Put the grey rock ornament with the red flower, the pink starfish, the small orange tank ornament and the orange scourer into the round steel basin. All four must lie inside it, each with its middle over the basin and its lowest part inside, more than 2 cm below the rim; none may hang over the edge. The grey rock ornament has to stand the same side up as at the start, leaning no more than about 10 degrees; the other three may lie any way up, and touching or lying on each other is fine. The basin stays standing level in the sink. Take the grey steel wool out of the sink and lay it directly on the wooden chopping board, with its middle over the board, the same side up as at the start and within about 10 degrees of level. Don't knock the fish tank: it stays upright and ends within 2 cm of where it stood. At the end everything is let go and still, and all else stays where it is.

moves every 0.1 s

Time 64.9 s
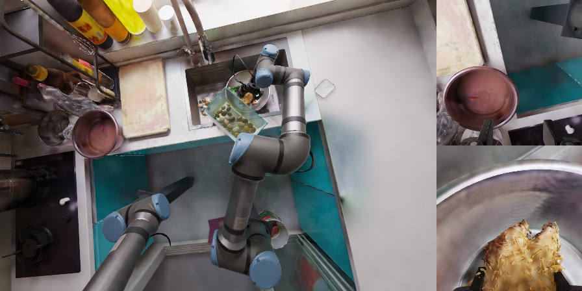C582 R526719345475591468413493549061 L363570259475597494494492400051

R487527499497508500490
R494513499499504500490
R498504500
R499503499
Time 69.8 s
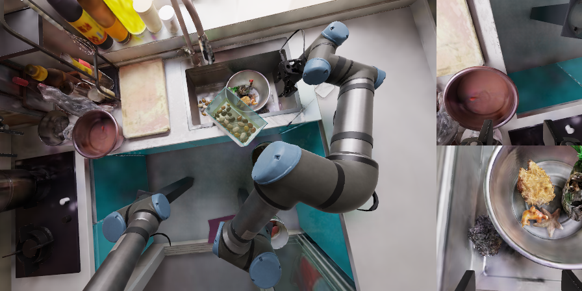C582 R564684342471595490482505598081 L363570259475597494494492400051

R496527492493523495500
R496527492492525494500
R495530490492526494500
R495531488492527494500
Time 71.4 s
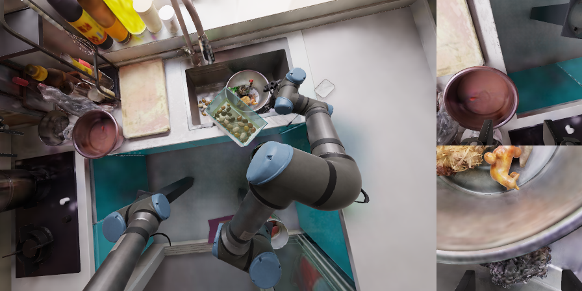C582 R559718325486598488586518547081 L363570259475597494494492400051

R498506497499506498500
R498504498
R498503498
R499502499
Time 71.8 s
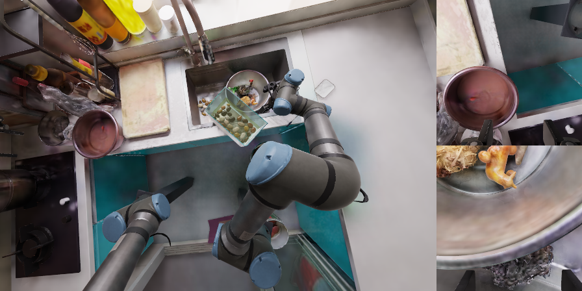C582 R559719324487598488588517544081 L363570259475597494494492400051

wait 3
R499502500500500500507
R499503500500500500507
R500502500500500500506
hold
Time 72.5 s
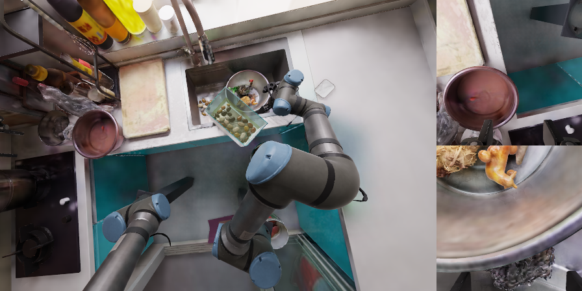C582 R558719324487598488588517544088 L363570259475597494494492400051

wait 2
R498514498
R494540494500502500500
R493550492
R495533495
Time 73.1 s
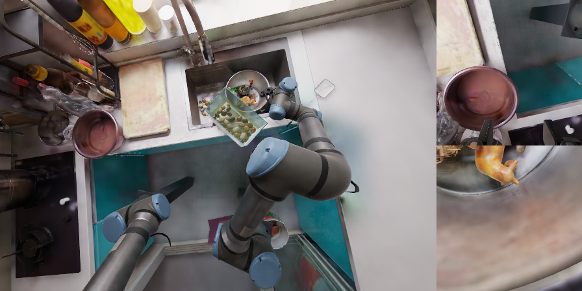C582 R557732322487598488589517542087 L363570259475597494494492400051

R498510498
hold
hold
hold
hold
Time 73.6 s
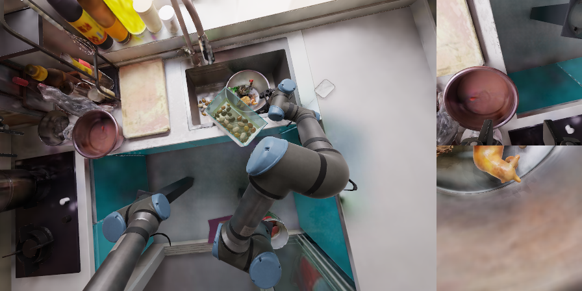C582 R556733322487598488589517542087 L363570259475597494494492400051

R500499501500500500460
R500499501500500500460
R500499501500500500460
R500500500500500500460
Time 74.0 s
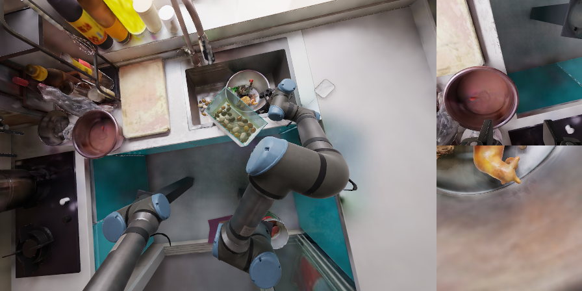C582 R556733322487598488589517542070 L363570259475597494494492400051

R500500500500500500460
R500500500500500500460
R513481505499494495490
R536443512495482487490
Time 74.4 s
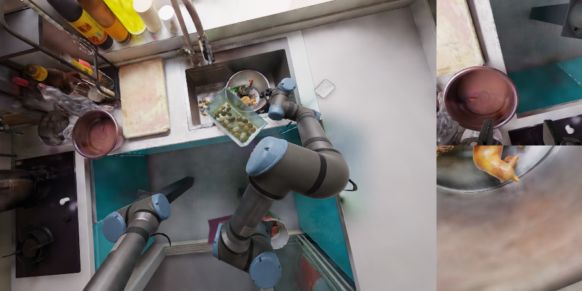C582 R559729323491599486588515546070 L363570259475597494494492400051

R545424514494477484490
R530447509496485490490
R509483502499495497490
hold
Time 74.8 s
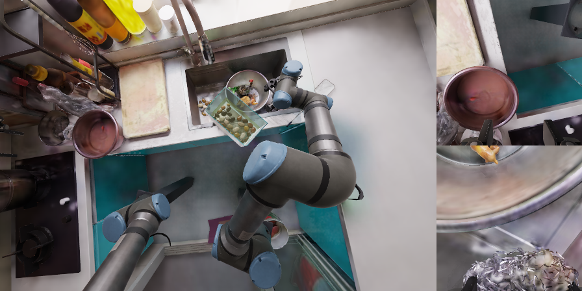C582 R569713325505598481580508560070 L363570259475597494494492400051

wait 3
R484478510502501500490
R441420531507503500490
R380343545513505502490
R404373533510503502490
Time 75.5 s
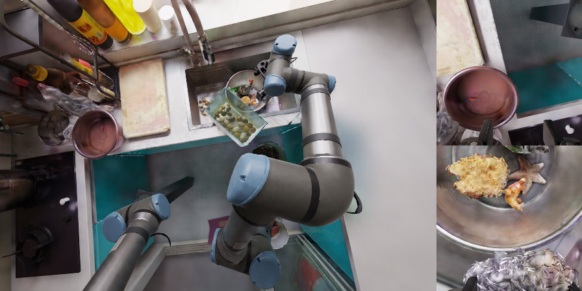C582 R544680337503599491582503557070 L363570259475597494494492400051

R380348512511504504490
R429412500506503502490
R377347483511504505490
R434419483506502503490
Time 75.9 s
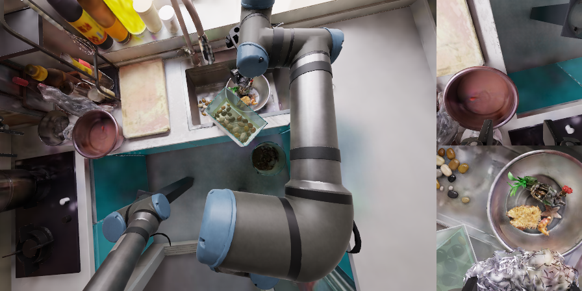C582 R509637337499600501584500554070 L363570259475597494494492400051

R402377465508502506490
R436419468505502504490
R447432473504502504490
R488484492
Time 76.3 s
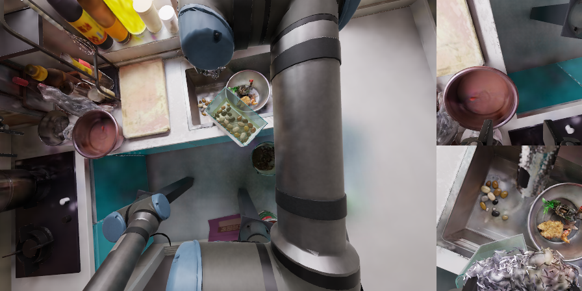C582 R486609328495600508585500552070 L363570259475597494494492400051

hold
hold
hold
R488507503
R451526508498501502490
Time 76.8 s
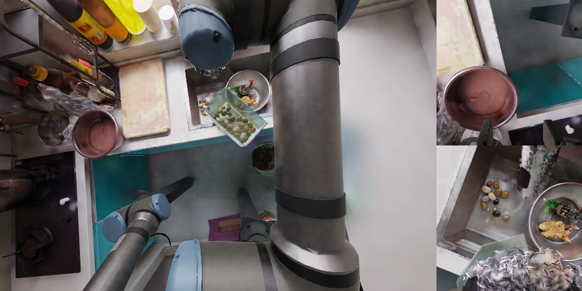C582 R484610329494600507586501552070 L363570259475597494494492400051

R400554512495502504490
R354582506492503505490
R396560501495502503490
R385570486494503503490
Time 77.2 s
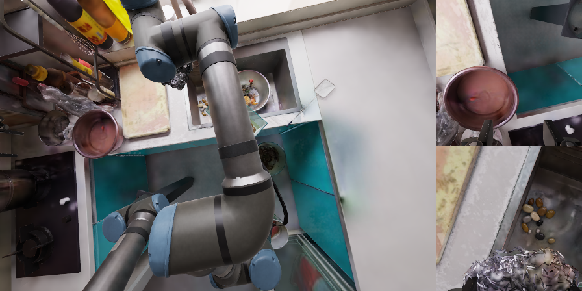C582 R443633332489599500587509549070 L363570259475597494494492400051

R369583469492504503490
R383573471493503502490
R400567463494502501490
R413561459494502500490
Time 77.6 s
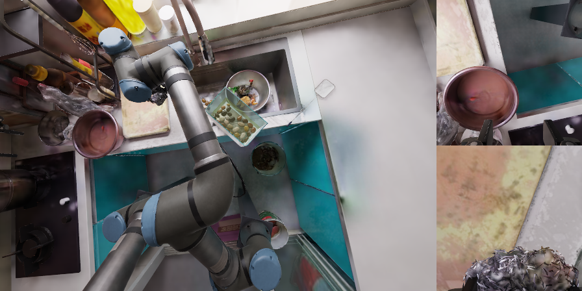C582 R402659321487599492588515544070 L363570259475597494494492400051

R412563455494502500490
R462529478497501500490
R491508495
hold
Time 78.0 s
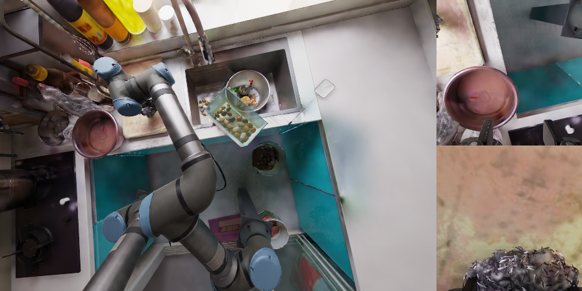C582 R386671313487598488589517542070 L363570259475597494494492400051

hold
hold
R499504500
R499511500
R499514499
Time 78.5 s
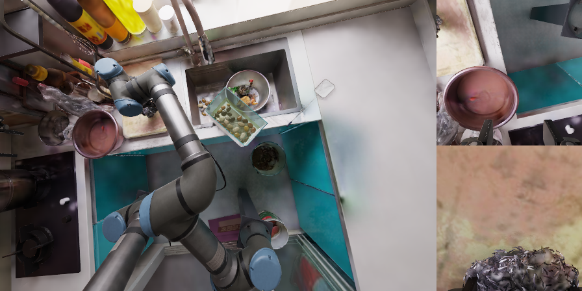C582 R386672314486598489589517542070 L363570259475597494494492400051

R499511499
R499504499
hold
hold
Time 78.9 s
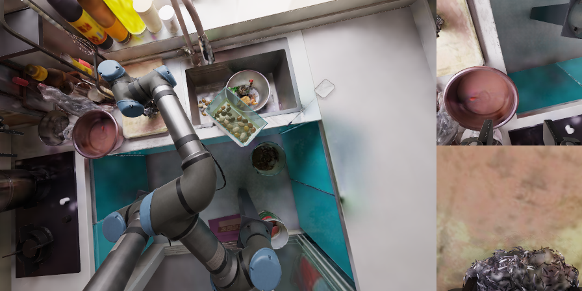C582 R386674314486598489589517542070 L363570259475597494494492400051

hold
R500500499500500500517
R500501499500500500517
R500501499500500500518
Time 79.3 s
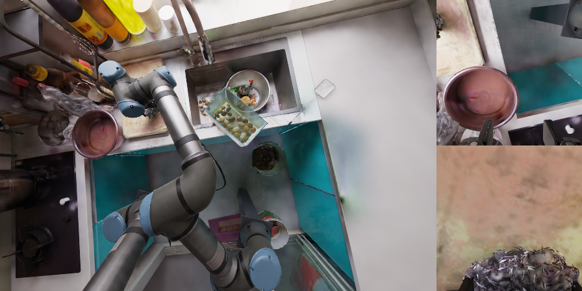C582 R386675313486598488589517542082 L363570259475597494494492400051

R500498500500500500512
hold
hold
hold
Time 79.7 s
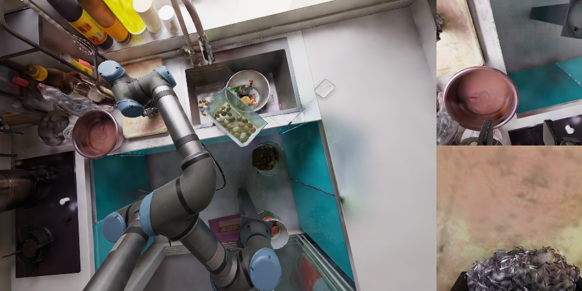C582 R386674313487598488589517542087 L363570259475597494494492400051

hold
R504474497
R513427488
R518408483
R513439489
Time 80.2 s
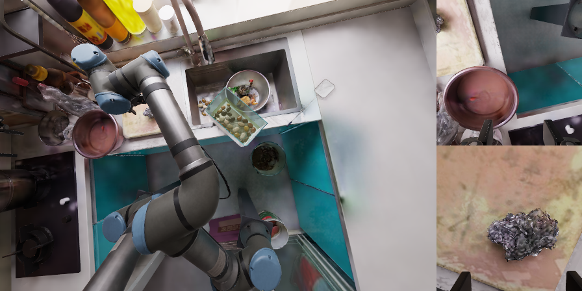C582 R390652309486598488589517542087 L363570259475597494494492400051

R505483496
R501502500
R501502500
hold
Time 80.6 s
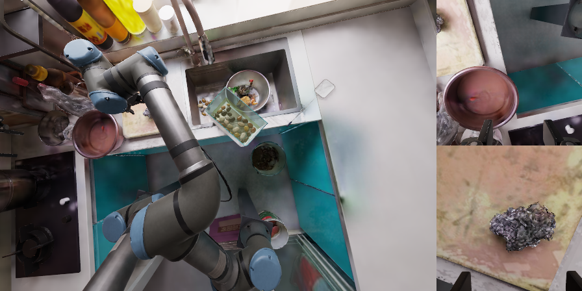C582 R390649309486598488589517542087 L363570259475597494494492400051

hold
hold
hold
hold
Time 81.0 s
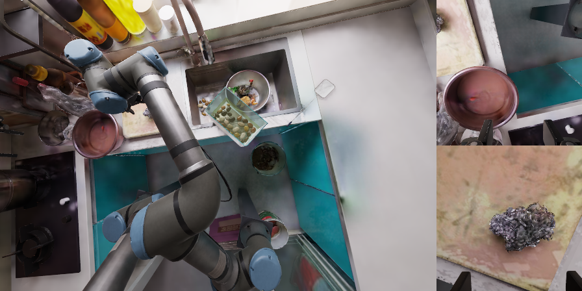C582 R390650309486598488589517542087 L363570259475597494494492400051

hold
hold
hold
hold
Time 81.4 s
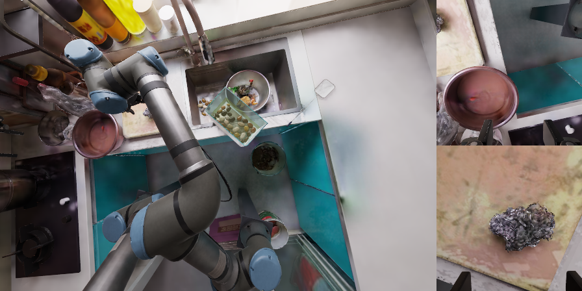C582 R391650309486598488589517542087 L363570259475597494494492400051

done
